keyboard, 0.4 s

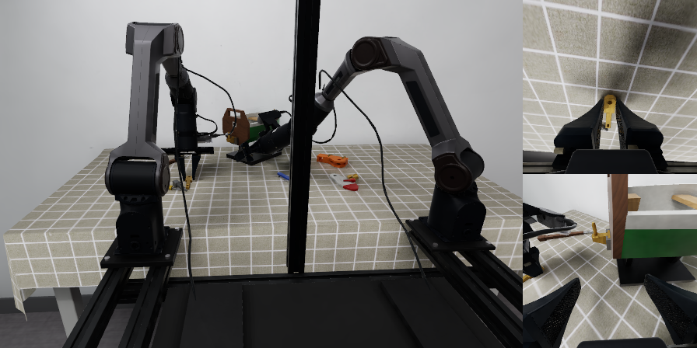R -30 321 976, -62 52 58, 69 0 73, 100. L -206 360 885, 1 98 -18, 98 2 18, 18. Camera 375, 0 37 93, 100 0 0

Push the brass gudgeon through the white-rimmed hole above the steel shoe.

L> d5 r20 s4 i2 e7 x18
